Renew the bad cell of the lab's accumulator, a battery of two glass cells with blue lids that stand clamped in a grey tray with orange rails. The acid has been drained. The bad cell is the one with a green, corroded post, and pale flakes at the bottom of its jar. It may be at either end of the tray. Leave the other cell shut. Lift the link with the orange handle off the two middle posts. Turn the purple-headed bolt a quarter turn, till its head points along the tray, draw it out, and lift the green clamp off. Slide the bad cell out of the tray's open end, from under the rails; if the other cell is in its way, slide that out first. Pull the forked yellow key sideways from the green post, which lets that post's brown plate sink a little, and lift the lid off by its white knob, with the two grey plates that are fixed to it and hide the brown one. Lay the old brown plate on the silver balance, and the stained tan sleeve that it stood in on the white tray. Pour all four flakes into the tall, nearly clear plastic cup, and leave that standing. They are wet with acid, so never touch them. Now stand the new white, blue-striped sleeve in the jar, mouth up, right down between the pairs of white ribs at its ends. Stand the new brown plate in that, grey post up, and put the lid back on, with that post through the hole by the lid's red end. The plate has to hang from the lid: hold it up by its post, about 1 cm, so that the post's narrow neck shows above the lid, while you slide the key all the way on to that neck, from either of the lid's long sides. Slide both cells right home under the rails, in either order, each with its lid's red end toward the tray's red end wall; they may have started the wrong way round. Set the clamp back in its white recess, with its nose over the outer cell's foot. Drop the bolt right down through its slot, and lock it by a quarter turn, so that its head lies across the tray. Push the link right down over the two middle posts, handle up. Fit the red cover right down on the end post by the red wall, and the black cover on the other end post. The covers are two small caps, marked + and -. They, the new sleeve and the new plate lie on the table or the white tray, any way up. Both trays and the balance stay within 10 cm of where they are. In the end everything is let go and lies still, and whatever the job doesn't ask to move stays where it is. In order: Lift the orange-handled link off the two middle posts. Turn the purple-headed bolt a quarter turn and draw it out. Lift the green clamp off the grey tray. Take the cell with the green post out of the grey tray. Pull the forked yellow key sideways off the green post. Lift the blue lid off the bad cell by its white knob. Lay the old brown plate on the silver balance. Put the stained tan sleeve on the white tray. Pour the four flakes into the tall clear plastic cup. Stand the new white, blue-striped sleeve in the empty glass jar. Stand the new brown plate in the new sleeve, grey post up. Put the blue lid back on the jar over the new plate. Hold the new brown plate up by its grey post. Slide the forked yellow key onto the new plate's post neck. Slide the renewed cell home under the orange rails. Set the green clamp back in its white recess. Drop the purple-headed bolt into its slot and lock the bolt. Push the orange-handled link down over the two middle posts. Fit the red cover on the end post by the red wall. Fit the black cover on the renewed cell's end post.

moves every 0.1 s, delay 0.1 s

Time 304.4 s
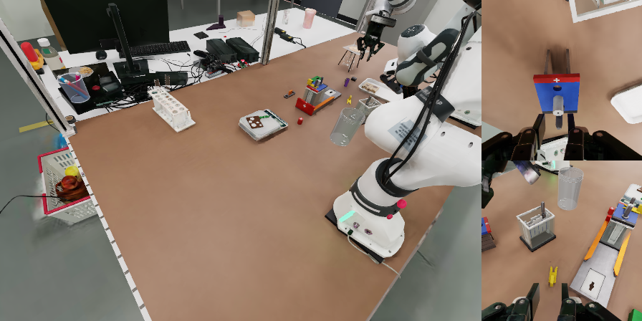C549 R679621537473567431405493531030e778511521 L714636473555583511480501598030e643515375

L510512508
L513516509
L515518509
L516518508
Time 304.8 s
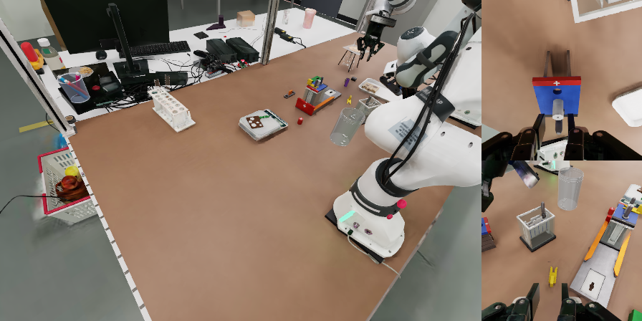C549 R679621537473567431405493531030e778512521 L715639473555583511479501598030e645517376

L515515507
L514512506
L511509505
L510506505
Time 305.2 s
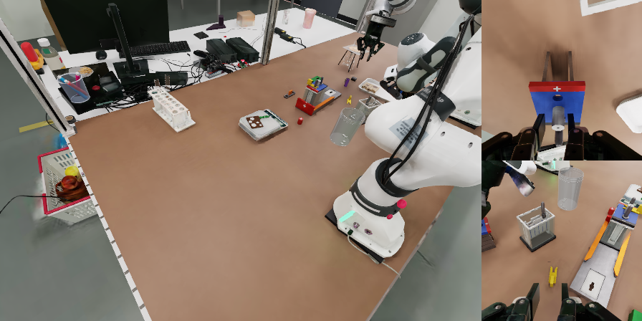C549 R679621537473567431405493531030e778512521 L718643473555583510479502598030e647519378

L508504505
L506501504
L506500504
L505500504
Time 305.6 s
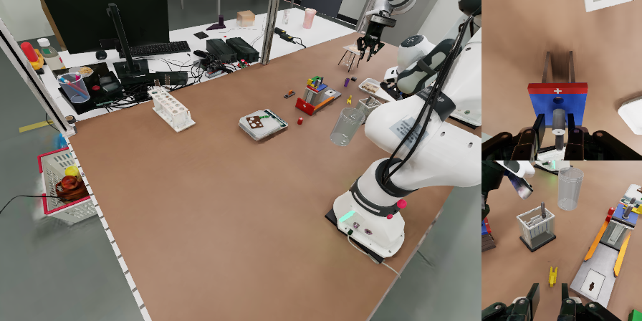C549 R679621537473567431405493531030e778512521 L719645473555583511479502598030e648520379

L505500502501501498469
L504500501501501498469
L503490498501501499472
L503480496501502499482
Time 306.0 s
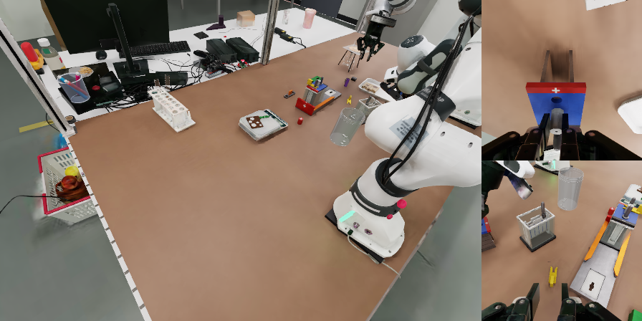C549 R679621537473567431405493531030e778512521 L719644473555583511478502598016e648520378

L501465496501501499484
L497451495501501499484
L483440497500499500484
L471434497499497500490
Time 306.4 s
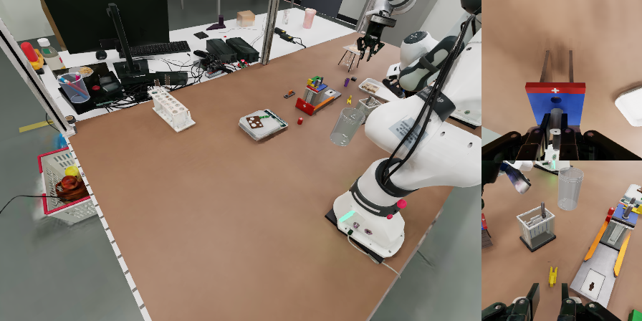C549 R679621537473567431405493531030e778512521 L719637474555583513478499598016e645517375

L455434496498495499490
L444437494498494499490
L437440490497493499490
L435442486497493498490
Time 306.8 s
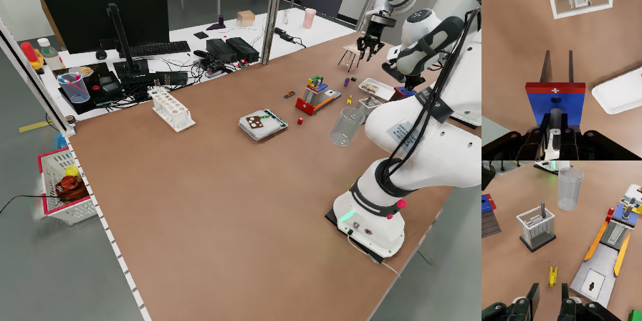C549 R679621537473567431405493531030e778512521 L705620478553583518471497596016e636510368

L441450484497494498490
L448458483497495498490
L457467483497496498490
L469475484497498499490
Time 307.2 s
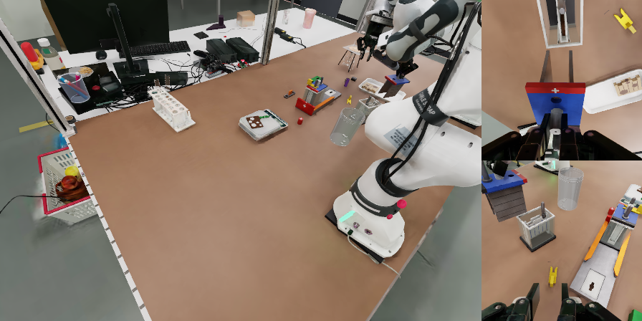C549 R679621537473567431405493531030e778512521 L688609478552582522463498593016e625504361

L474483486497499499490
L478487488498499499490
L479490490
L481490491
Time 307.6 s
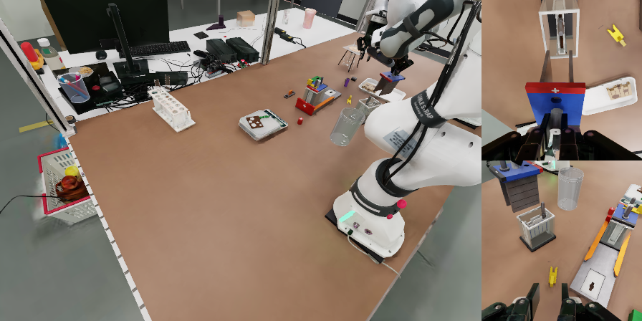C549 R679621537473567431405493531030e778512521 L680607477552582523460500592016e621502357

L484490492499500500490
L487489493
L489491493
L490493494
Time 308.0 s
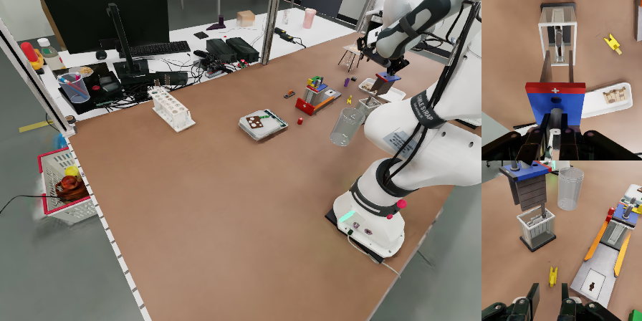C549 R679621537473567431405493531030e778512521 L677607476552582524459500591016e619502356

L490495494
L492495494499501499490
L494493495
L496491495
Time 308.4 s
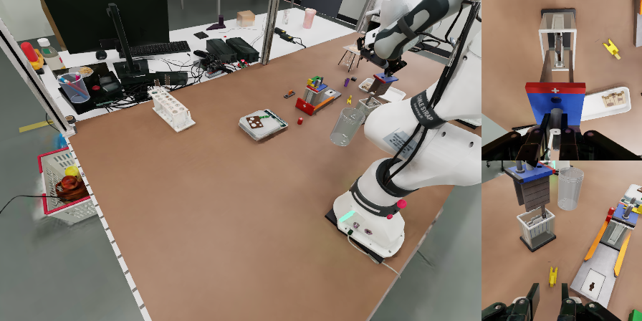C549 R679621537473567431405493531030e778512521 L674609476551583523457501591016e619502356

L498490496
L499489496
L499489496
L499489496
L499489496
L499489496
L499490496
L499493496
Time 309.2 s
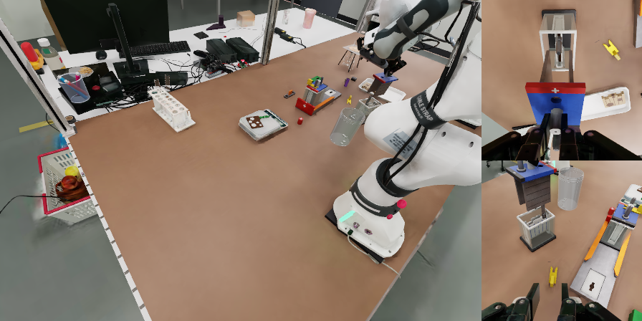C549 R679621537473567431405493531030e778512521 L674607476552582523458501591016e618502355

L500496497
L500500498
L501502498
L501503499
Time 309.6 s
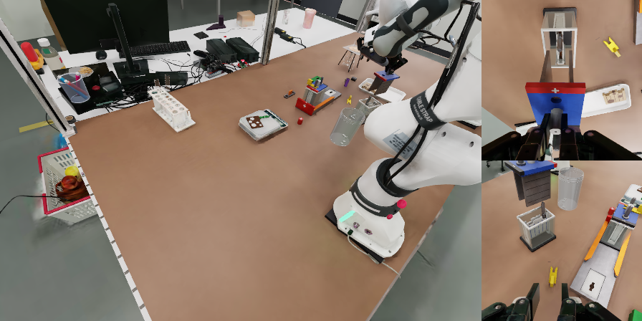C549 R679621537473567431405493531030e778512521 L674605475553582523459501591016e617502354

L501503499
L500503499
L500503499
L500503499
L500502500
L500502500
L500502500
L500502500
L500502500
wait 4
L502504504
L503507506
L503512508499499499490
L502517510
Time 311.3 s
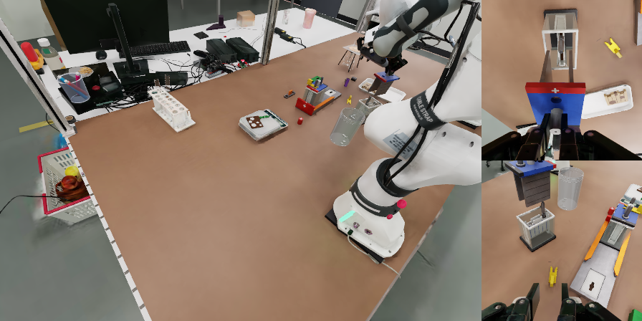C549 R679621537473567431405493531030e778512521 L674607474552582522460501591016e618502355

L502522512499498498490
L502524513499497498490
L502525513500498498490
L503526513
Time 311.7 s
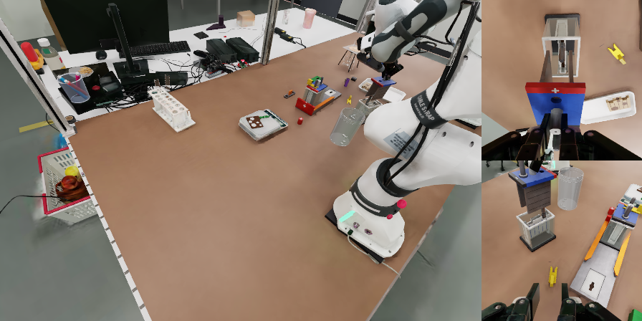C549 R679621537473567431405493531030e778512521 L673614474553582520459504591016e620503358

L503525513
L502525513
L502518514502497500490
L502516514502497500490
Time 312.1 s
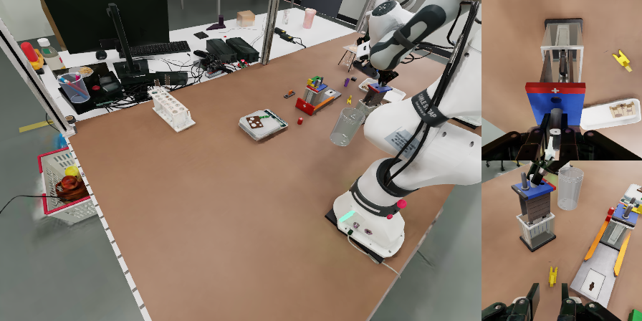C549 R679621537473567431405493531030e778511521 L673620474554582520460505591016e623504361

L502515513502497500490
L502513512502497500490
L501513511502497500490
L501512510502497500490
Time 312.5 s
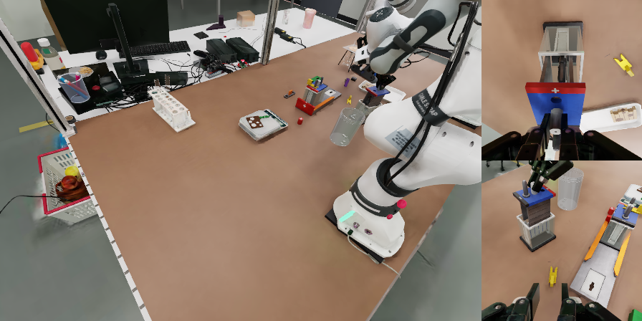C549 R679621537473567431405493531030e778511521 L673624474554582520460505591016e624505364

L501512510502497500490
L501509510502497500490
L501509508502498500490
L501509506502498500490
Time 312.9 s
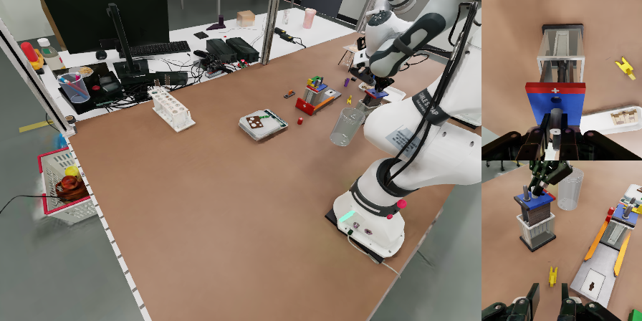C549 R679621537473567431405493531030e779511521 L673627474554582520460504591016e626505365

L501507506502497500490
L500506506502497500490
L500505506501497500490
L500504506501497500490
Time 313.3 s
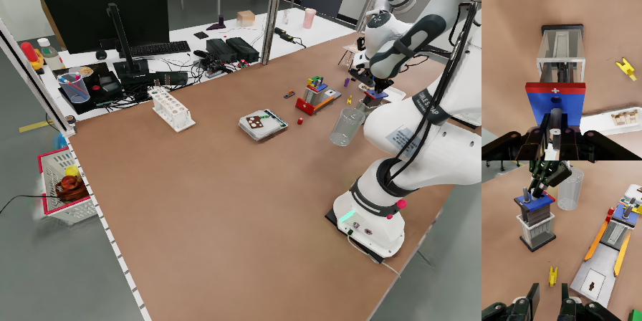C549 R679621537473567431405493531030e779511521 L674628474554582520460504591016e626506365

L500504506501497500490
L500503506501497500490
L500503506501497500490
L500503506501497500490
L500503506501497500490
L500503506501497500490
L500503506
L500503505
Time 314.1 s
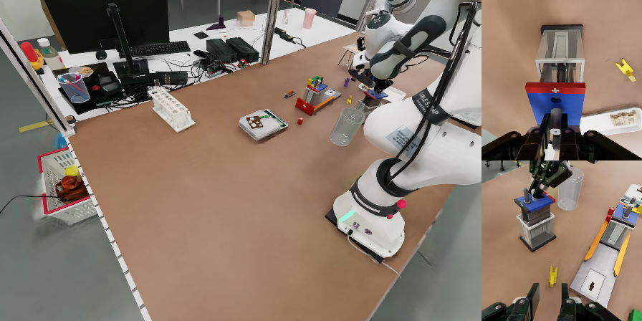C549 R679621537473567431405493531030e779511521 L673628475553582521458504591016e626506366

L501501504
L501500504
L501499504
L501499504
